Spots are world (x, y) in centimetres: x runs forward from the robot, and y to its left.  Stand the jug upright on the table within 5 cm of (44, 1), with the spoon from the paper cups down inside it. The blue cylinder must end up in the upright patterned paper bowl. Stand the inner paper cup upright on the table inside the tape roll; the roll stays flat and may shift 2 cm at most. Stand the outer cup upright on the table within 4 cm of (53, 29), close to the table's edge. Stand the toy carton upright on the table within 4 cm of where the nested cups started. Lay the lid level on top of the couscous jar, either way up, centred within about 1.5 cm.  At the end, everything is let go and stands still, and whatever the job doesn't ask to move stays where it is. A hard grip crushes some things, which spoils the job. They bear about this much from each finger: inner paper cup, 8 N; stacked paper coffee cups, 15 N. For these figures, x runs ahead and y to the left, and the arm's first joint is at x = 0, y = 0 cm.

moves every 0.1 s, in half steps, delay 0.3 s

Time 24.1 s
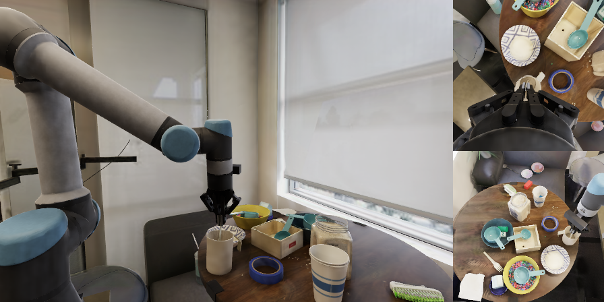C504 R492569414501599514595503468004

hold
R502500502500500498519
R502498502502500498519
R502498500502500500519
R500498500500500500507
hold
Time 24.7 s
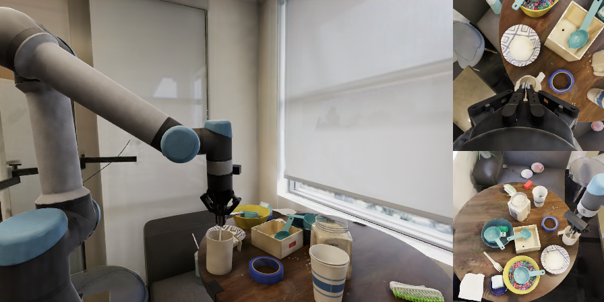C504 R492569414502599514595503468010

hold
hold
hold
R500486500
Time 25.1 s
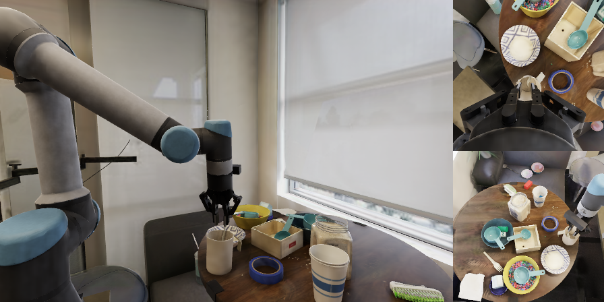C504 R492569414502599514595503468023

R500472500
R504444496500492500508
R511428493498484500508
R534434479496476498507
R555454467496472498500
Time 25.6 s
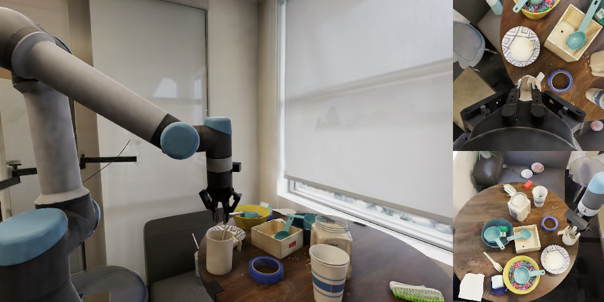C504 R492566414501599514595503468023

R590476444494466497500
R611486432494460497500
R628494420492458497500
R632494418494456497500
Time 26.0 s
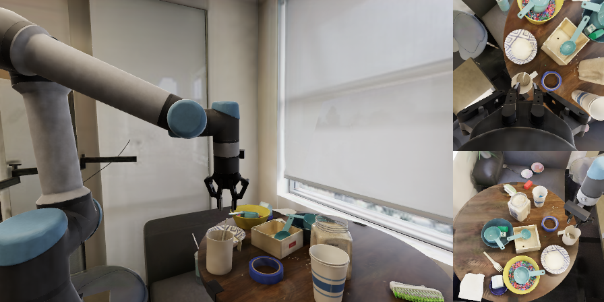C504 R499556410500599513598502482030

R633494416492456497500
R632494418492454497500
R632494418492454497500
R635494416494454497500
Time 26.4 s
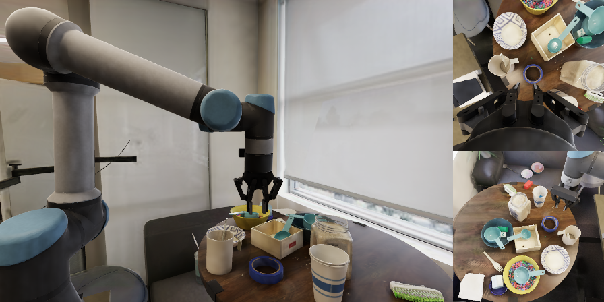C504 R521554397499600509600500509030

R624496423494458499500
R611500428494462499500
R581518447494468499500
R560534460496470498500
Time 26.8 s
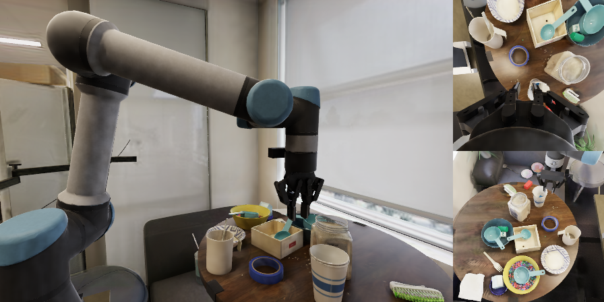C504 R544553382500600504593499536030

R530544481496478500500
R517540490496484500500
R506524497498492500500
R502514498
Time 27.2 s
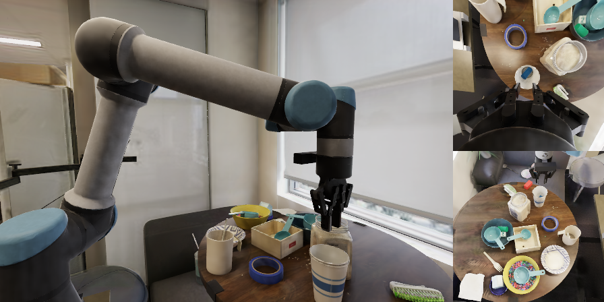C504 R558556373500600501584499555030

R500504500
R500504500
hold
hold
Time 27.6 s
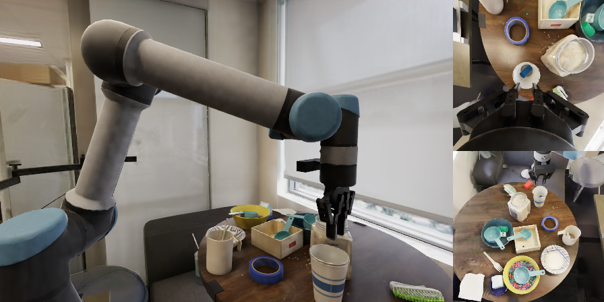C504 R559560373500600500581500559030

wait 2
R496516504500504500500
R491530509
R487552515500508500500
R484566517500508500500
R489564513500508500500
R493554507
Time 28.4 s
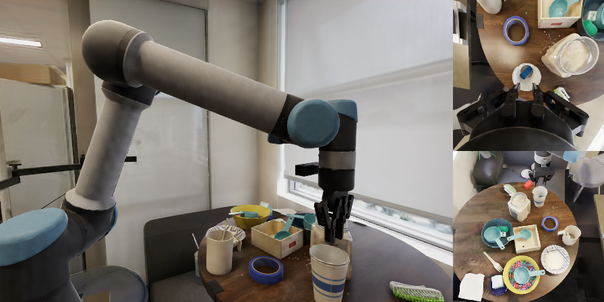C504 R559563373500600500582500558030

R498528504500500502511
R496514502500500502511
R498502502500500502510
hold
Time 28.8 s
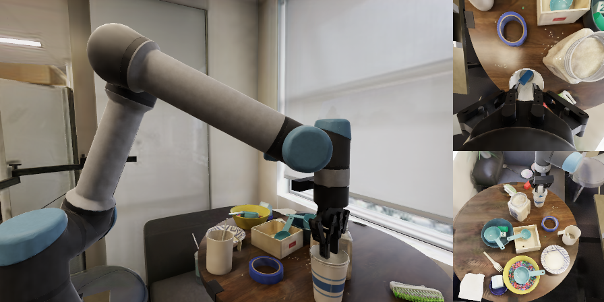C504 R557573375501600500584499555031

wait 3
R498502502
hold
R496504500
hold
R498504500
hold
hold
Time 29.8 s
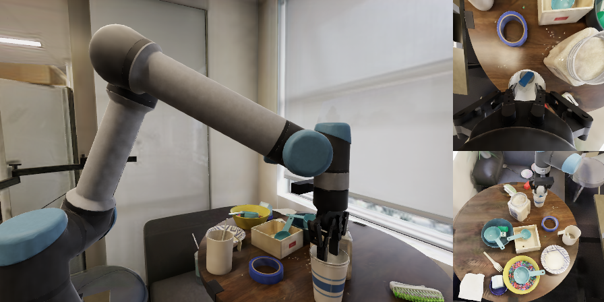C504 R557574375500600500584500555041

R500502500
R500504500
R500504500
R500504500
R500504500
R500506500
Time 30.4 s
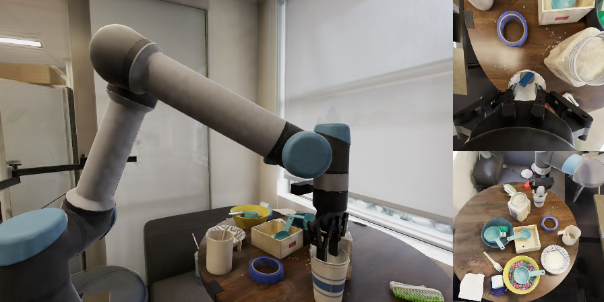C504 R557574375500600500584500555041

R500504500
R498504500
R498506500
R498506500
R500500500
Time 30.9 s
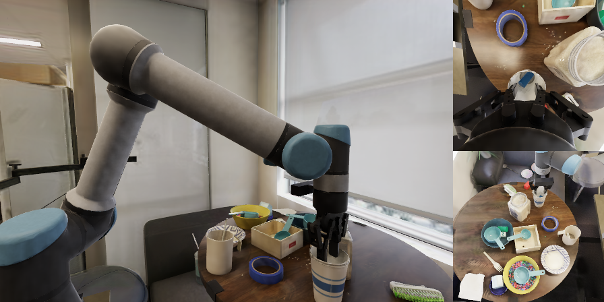C504 R557575375500600500584500555041

hold
hold
hold
hold
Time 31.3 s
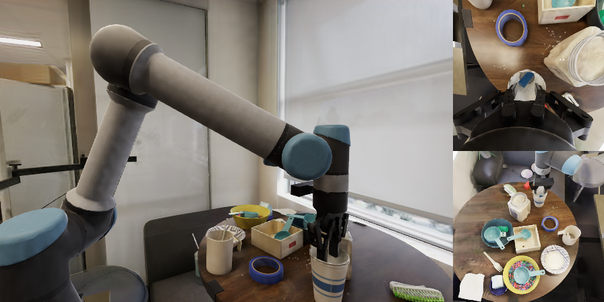C504 R557575375500600500584500555041

hold
R500496500
R500490500
R500476500
R502464500
R502444500
R504430500
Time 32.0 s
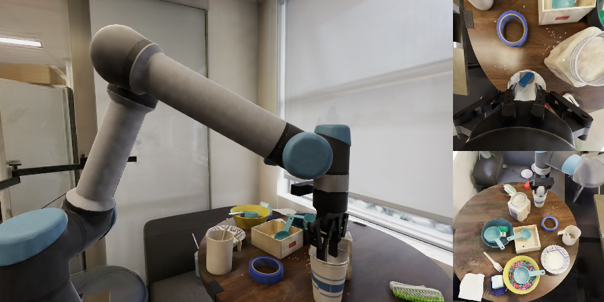C504 R556575375499600500584501555041

R504416500
R504410500
R502412500
R502416500
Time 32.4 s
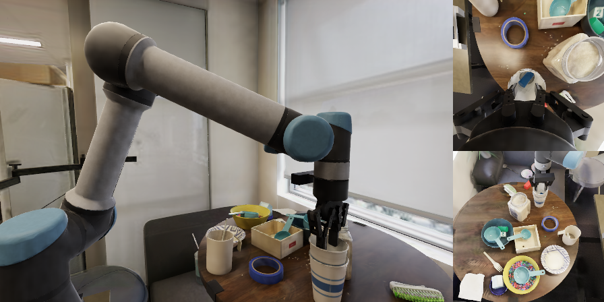C504 R556566375499600500584501555041

R502430500
R502440500
R502456500
R502466500
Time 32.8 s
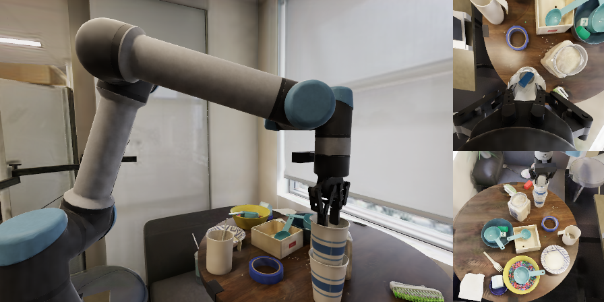C504 R557553375499600500584501555041

R502478500
R502484500
R502488500
R502488500
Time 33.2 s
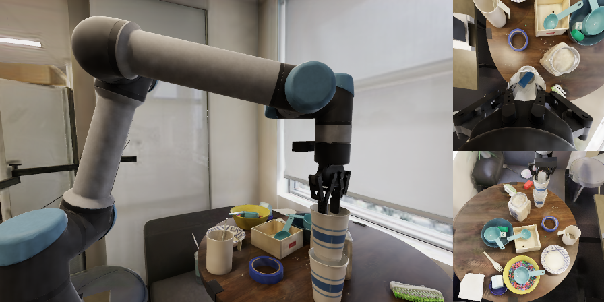C504 R557548375499600500584501555041

R500492500
R500494500
hold
hold
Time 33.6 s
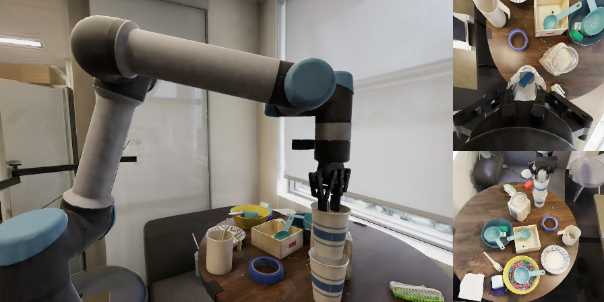C504 R557546375499600500584500555041

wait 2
R498500502500502498500
R496500504500504498500
R489502509500510500500
R485502513500514500500
R476502518500522500500
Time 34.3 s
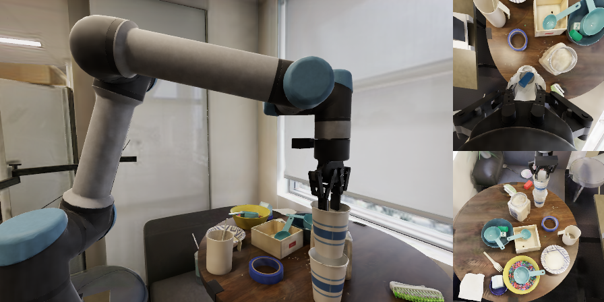C504 R557546375501600500584499554041

R472502521500528500500
R463502529500534502500
R459502532500538502500
R452502540500546500500
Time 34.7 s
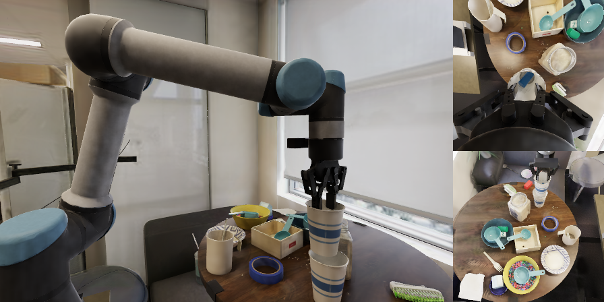C504 R554546378501600500589499545041

R450504541500550500500
R445504545500554500500
R444502545500554500500
R444502545500554500500
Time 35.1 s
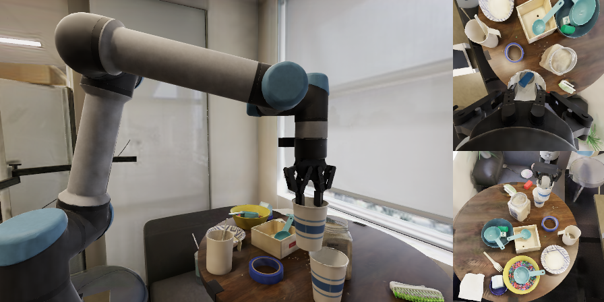C504 R546545384500600500598500521041

R444502545502554500500
R446504543502552500500
R448502543500552500500
R456508536500548502500
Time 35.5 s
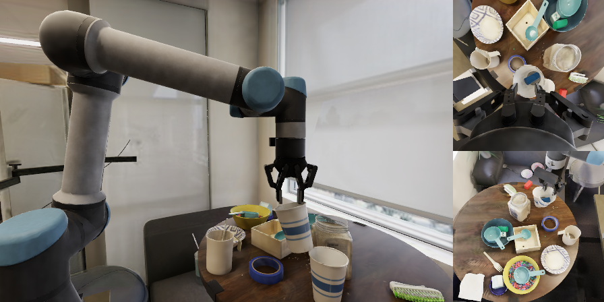C504 R537546392501600500599499488041

R461514530500546502500
R472528521500544502500
R478534518500544500500
R489548509500544500500
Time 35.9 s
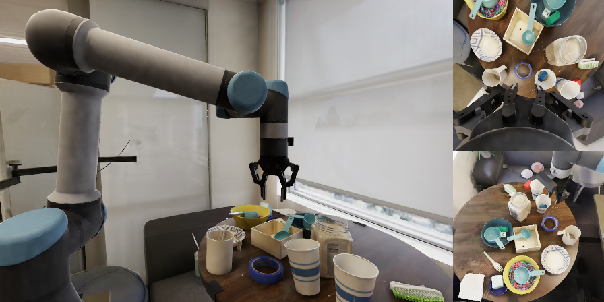C504 R528546399500600500591500457041

R494556503502544500500
R498562500500542502500
R498564500500544502500
R498564500500542502500
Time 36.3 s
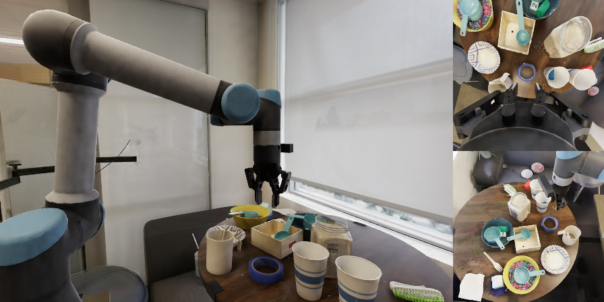C504 R525553402501600500573499432041

R498564500500542502500
R498556500500536502500
R498552500500534502500
R498542500502526502500
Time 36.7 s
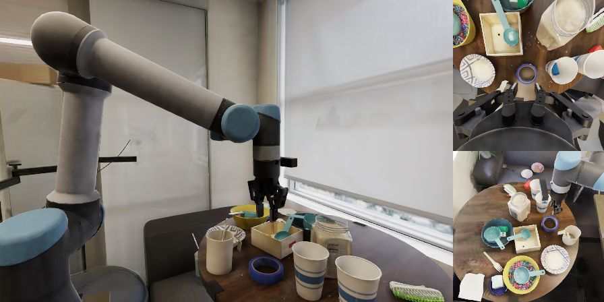C504 R525561402501600500555500417041

R498538500502522502500
R498528500500514502500
R498522498500510502500
R498514498
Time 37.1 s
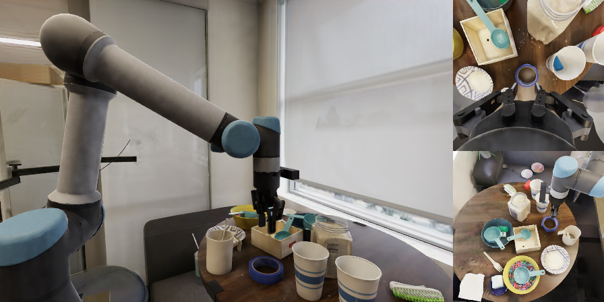C504 R525569402501600500538500408041

R496510500
R496508500
R498508500
R498506498
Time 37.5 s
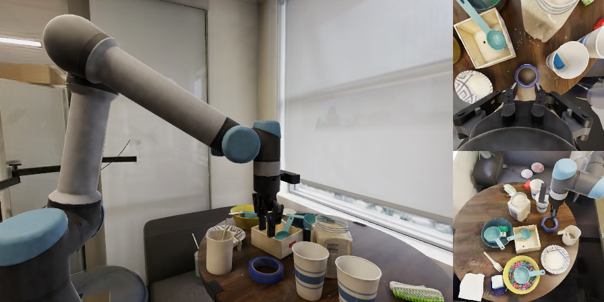C504 R525571402500600500533500406041

R500504500
hold
hold
hold
